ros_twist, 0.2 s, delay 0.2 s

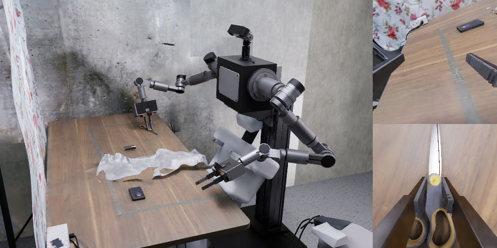R 377 -503 15, -10 34 -94, 96 28 0, 21. L 396 398 90, 93 0 -37, -12 -95 -30, 92. Camera 909 1611 836, -32 -88 -34, -94 35 0

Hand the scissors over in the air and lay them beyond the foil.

right_twist: {linear: {x: -0.004, y: -0.002, z: 0.089}, angular: {x: 0.00, y: 0.00, z: 0.00}}
right_gripper: {position: 0.000}
left_twist: {linear: {x: 0.000, y: 0.000, z: 0.000}, angular: {x: 0.00, y: 0.00, z: 0.00}}
left_gripper: {position: 0.092}
